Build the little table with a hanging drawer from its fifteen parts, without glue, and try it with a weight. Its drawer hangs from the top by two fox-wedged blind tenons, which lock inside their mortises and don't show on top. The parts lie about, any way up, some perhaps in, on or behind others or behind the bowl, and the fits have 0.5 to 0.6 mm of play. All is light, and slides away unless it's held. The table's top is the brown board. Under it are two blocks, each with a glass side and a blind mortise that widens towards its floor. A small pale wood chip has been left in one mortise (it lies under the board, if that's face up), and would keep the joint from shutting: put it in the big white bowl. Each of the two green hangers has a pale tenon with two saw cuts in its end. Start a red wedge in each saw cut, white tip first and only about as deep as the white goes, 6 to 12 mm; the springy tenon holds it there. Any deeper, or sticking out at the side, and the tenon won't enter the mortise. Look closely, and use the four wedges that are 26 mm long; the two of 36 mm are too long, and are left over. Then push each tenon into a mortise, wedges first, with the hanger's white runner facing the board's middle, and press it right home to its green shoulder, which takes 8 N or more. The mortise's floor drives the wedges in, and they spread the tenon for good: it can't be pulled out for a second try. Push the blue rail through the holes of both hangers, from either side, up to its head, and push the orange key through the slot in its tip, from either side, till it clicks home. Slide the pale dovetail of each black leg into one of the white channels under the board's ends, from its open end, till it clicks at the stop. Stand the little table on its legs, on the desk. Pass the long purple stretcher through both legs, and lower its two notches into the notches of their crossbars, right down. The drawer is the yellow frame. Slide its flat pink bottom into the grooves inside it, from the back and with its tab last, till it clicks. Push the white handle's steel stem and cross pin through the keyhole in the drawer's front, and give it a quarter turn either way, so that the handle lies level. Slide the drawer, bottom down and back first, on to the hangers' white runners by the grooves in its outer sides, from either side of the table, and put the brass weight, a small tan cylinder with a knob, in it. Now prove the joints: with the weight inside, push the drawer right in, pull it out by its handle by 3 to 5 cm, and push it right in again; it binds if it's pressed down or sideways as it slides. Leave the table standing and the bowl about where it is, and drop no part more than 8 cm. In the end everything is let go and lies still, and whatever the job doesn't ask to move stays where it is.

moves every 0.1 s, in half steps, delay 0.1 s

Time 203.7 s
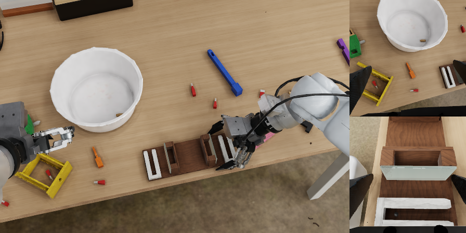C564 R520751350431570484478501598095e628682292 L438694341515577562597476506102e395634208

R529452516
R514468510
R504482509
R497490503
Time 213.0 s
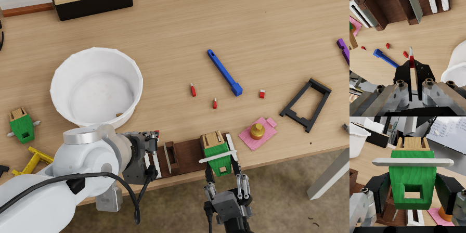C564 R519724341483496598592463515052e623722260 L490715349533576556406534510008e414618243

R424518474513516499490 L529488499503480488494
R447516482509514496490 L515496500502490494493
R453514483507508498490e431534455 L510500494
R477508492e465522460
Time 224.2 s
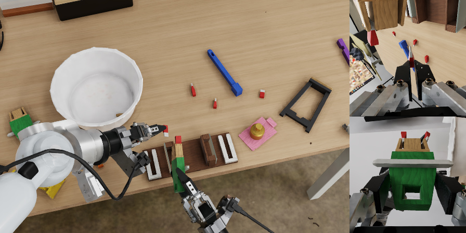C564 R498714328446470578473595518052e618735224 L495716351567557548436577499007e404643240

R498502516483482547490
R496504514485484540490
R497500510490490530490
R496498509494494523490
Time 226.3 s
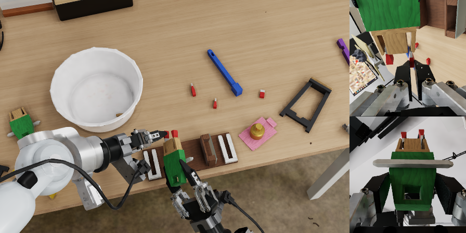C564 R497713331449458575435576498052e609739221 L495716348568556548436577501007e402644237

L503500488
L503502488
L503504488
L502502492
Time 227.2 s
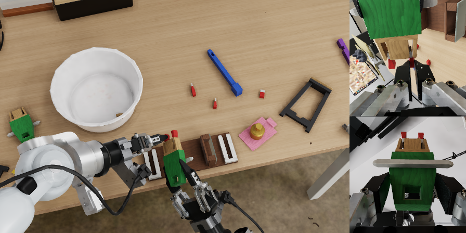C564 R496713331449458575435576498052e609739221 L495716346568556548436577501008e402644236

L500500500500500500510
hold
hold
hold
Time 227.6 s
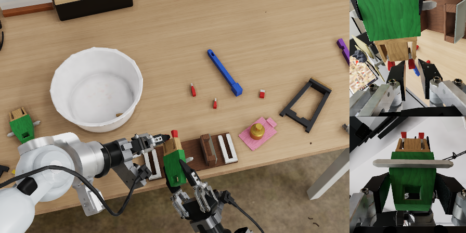C564 R496713331449458575435576498052e609739221 L495716345568556548436577501019e402643236

hold
L485488500
L471476501
L465472505
L472474505
L485486502
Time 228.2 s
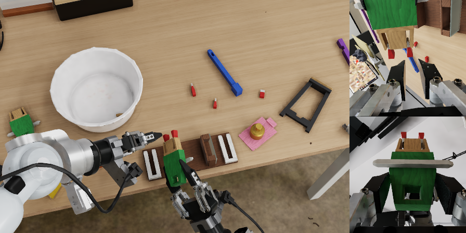C564 R496713331449458575435576498052e609739221 L490712345568556547436577501019e401642233

L495494503
hold
hold
R508498500513504483490 L483498493492496492540
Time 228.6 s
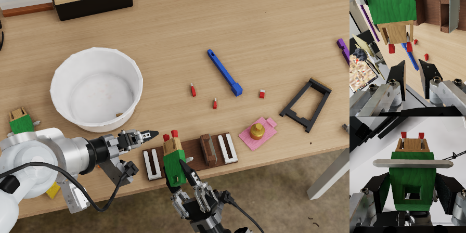C564 R496713331449458575435576498052e610739221 L489711345568556548436577501019e400642232

R516496500527508468490 L466498487483494485540
R523496500537510454490 L455540492475486477540
R525496498543512445490 L460580496466482470531
R523494498548512444490 L483600502469486475519
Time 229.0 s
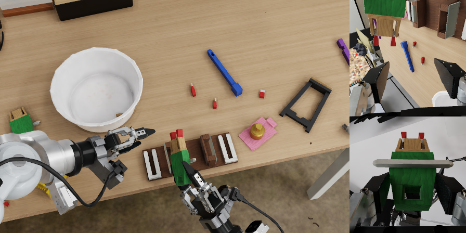C564 R500712331443457570458589520052e617736225 L484714344573552545448584486066e399644231

R521494497549510447490 L504586518477490484509
R516496496549508447490e553466528 L515562514485494488500
R511496497549508447490e547464527 L510548511490494491500
R510494501551508449490 L503526505495496497500
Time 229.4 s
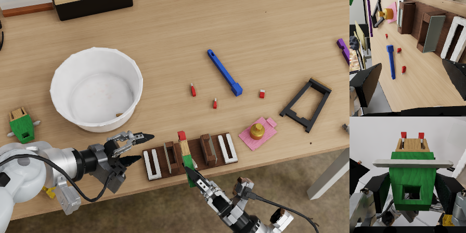C564 R503711329430459558496584554052e629728232 L485729346576549542460587471080e402651238

R508494500553508450490 L501512502
R504496499556506453490
R501496498555502455490
R499502502557502455490
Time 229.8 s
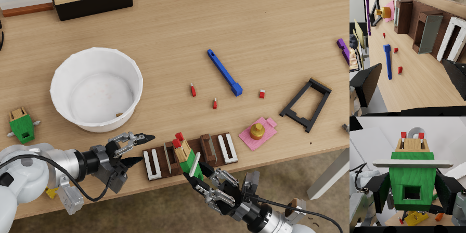C564 R503709328418465546525551582052e637721239 L485731346576549542461587469080e402652239

R499502504559504458490
R496504507560502460490
R494502507562500461490
R497502512562500462490e504486524 Le504488507
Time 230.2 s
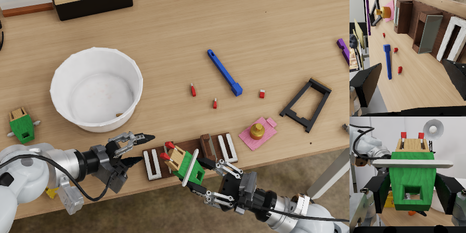C564 R502709327409474533534500594052e641715246 L485731346576549542461587469080e402652239

R497502510563498465490e501492521 Le504488507
R498500514564498467490
R500502516564496469490
R500500516565494472490
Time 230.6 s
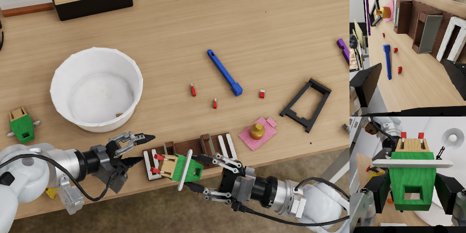C564 R500710327403486520525449582052e641712251 L485731346576549542461587469080e403651240

R500502516568492470490
R500500516567492472490
R501498519567490474490e485500527
R499498518566486476490
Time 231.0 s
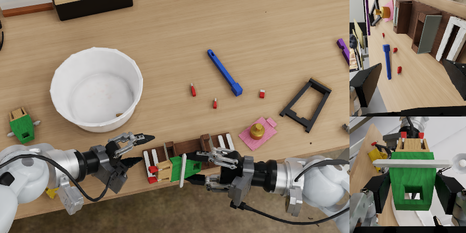C564 R499711328400500509504411546052e639710258 L485731346576549542461587469080e403651240

R499498518566484478490
R499498520565484480490 Le504488507
R499496520563482479490e530386582 Le504488507
R500506515562476475490e528362590
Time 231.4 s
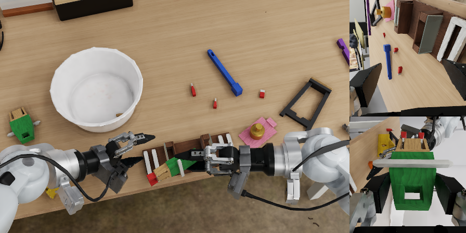C564 R498711330401514500486401498052e637705267 L485731346576549542461587469080e403650240

R500510516562474475490
R499510518560472477490
R501506521560470477490
R501506527558470476490
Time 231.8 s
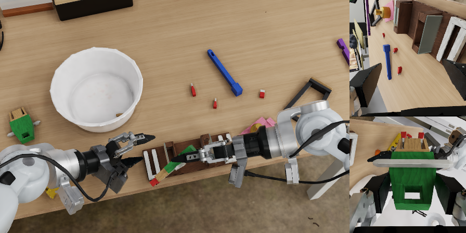C564 R497714332406533491476417450052e638683282 L485731346576549542461587469080e403649240

R496502524554468477490
R497504526552466474490e460428551
R497504528548464473490e454422550
R496506530546464473490 Le504488507
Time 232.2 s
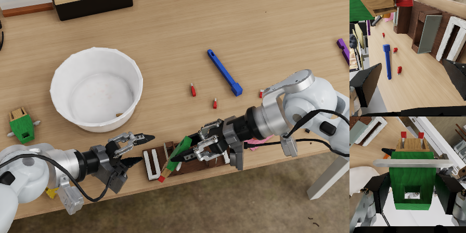C564 R497716336417554485482449416052e631669293 L485731346576549542461587469080e403649240

R494510530545462472490 Le504488507
R492512529543462472490
R490512530541464471490e429408535
R491512527533468476490e431410527
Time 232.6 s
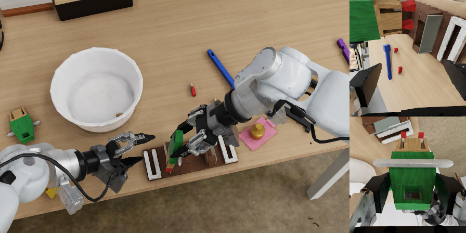C564 R495719341435574484502481402052e619656301 L485731346576549542461587469080e404648241

R497514526529470475490
R500512523522478481490
R496506515516484488490
R501504513508494494490
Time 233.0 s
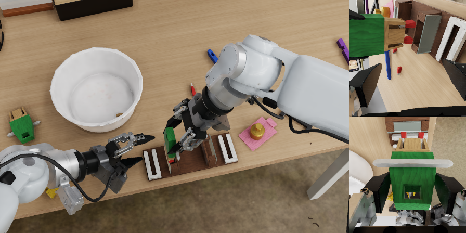C564 R493721344450585488521498402052e607643305 L485731346576549542461587469080e404648241

R500500506e494486500
R505500505e499488498
R505500505
R503500503
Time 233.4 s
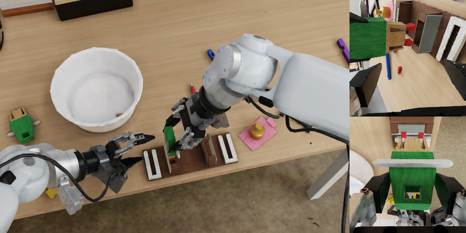C564 R493722345451587489522500403052e605641305 L485731346576549542461587469080e404647241

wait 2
R501506502
R501512502
R502518501
R502518499
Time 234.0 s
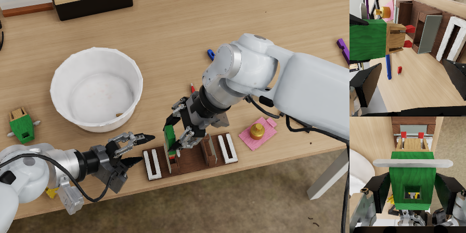C564 R493722346451587490522501402052e605640305 L485731346576549542461587469080e404647241

R503520497e494490500
R503520497e492486500
R504514501
R500508500
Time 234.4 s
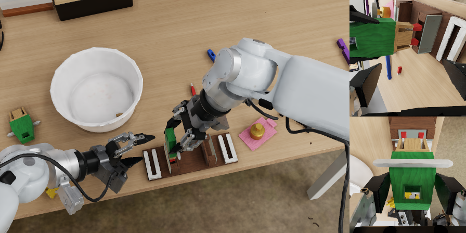C564 R494725345451586489522500402052e604640305 L485731346576549542461587469080e404647241

R499506498
R499504498
R499504498
R499504496
R501504496
R501504496
R501504498
hold
R501510498
R501516498501500498490
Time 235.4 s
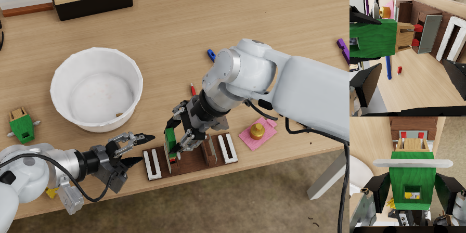C564 R494726346451587490522501402052e604640306 L485731346576549542461587469080e404647241

R501516496
R502518494
R501520496
R503518497e494492500
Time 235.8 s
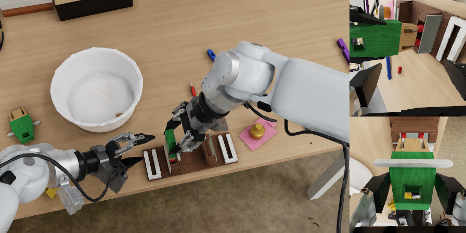C564 R494728346451587490522501402052e604640306 L485731346576549542461587469080e404647241

R501518498e492490500
R501512502
R499506502
hold
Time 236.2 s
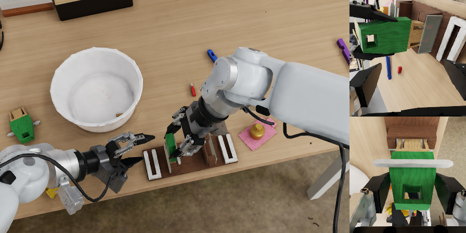C564 R494731345452587489522500402052e603640306 L485731346576549542461587469080e404647241

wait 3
R502510501
R504522499
R505520497
R505520497
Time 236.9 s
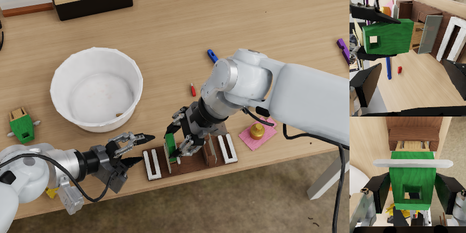C564 R494733345452587490522501402052e603640306 L485731346576549542461587469080e404647241

R505520497
R507524496499500498490
R507526496e493500502
R509528496
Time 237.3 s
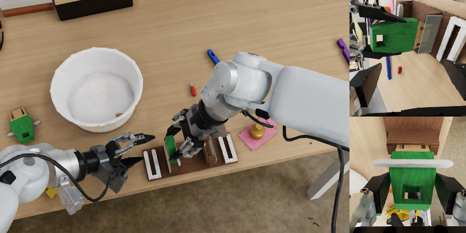C564 R494735345451587490522501402052e602641306 L485731346576549542461587469080e404647241

R509524498
R509520498
R509518498
R509516498
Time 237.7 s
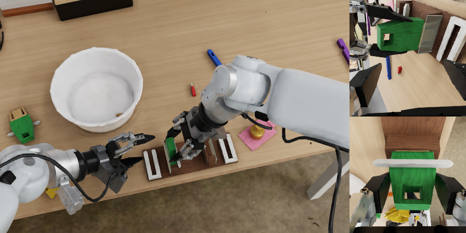C564 R494737345451587490522501403052e602641306 L485731346576549542461587469080e404647241

R509516498
R509516498
R509516498
R509516498
R509516498
R509516498
R509516498
R509516498
R509516498
R509516498
R509516498
R504508499
R500500500500500500490
R500500500500500500514
R502502501500500500512
R502502501500500500510
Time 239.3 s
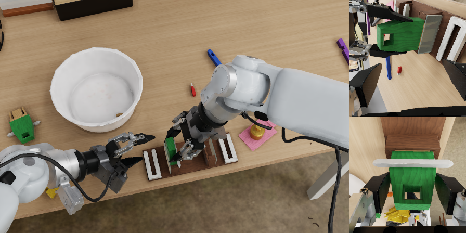C564 R494737345451587489522501403057e602641306 L485731346576549542461587469080e404647241

hold
hold
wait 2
R514478502
R528456505
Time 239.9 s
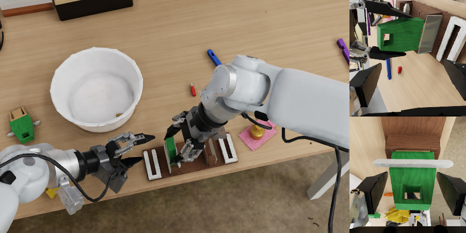C564 R494737345452587489522500403063e602641306 L485731346576549542461587469080e404647241

R528444512
R522448510
R512470503
R503486503
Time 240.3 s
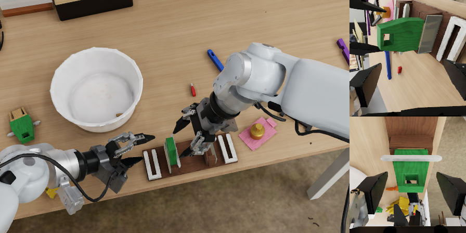C564 R499729346451587489522500402063e606637304 L485731346576549542461587469080e404647241

R500494500
R500494500
R500494500
R500494500
R499494502
hold
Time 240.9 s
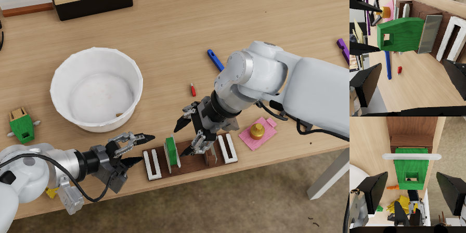C564 R500728346451587489522501403063e607637304 L485731346576549542461587469080e404647241

hold
hold
hold
R512490501495508505463 L482496504494486492490
R527480501488516507463 L465494507490472485490
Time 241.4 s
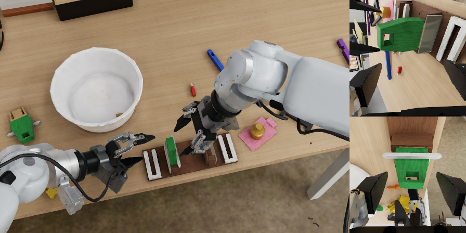C564 R500727346451586489521500402057e608637304 L485731347576549543463587467079e403648240

R534484503482526512474 L445498506485460479493
R530494497479532517492 L440496507480452474500
R528506495475532518500 L438498506478448474500
R525514490473532516500e546526481 L440496507478448474500
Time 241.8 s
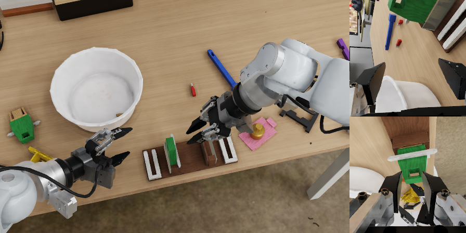C564 R506723347441580490502489401026e618639300 L473729351566543562491586450071e399649232

R521510497473532516500e541520480 L441494505480450474500
R523512498473532516500 L440490507480448472500e483520448
R522514504473532516500 L442490507480448472500e486520453
R518514501473532516500 L444490508480450472500
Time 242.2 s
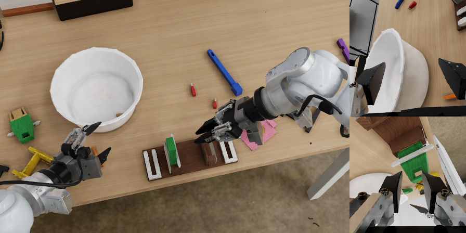C564 R510723348429570491481470407026e627644296 L458728354546542578531575441071e396651222

R515514504475532516500 L444492510480450472500
R514514504473530516500e525514482 L441494511482448473500
R511514507473530518500e521510485 L441502511482448473500
R513516512475532516500 L444506510480448472500
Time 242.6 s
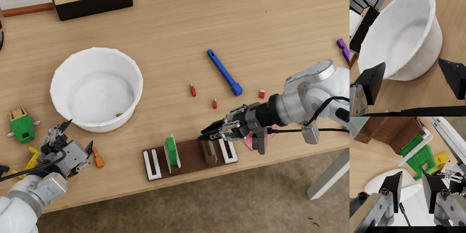C564 R512723350419559497466450421026e633649292 L444727357522547585567556452071e394652218

R515514512473532516500 L441510511480448474500
R511518507473530516500 L445510514482450475500e504522516
R507514512475530518500 L440514515482450473500e506524522
R508516510473530518500 L434518516482448473500
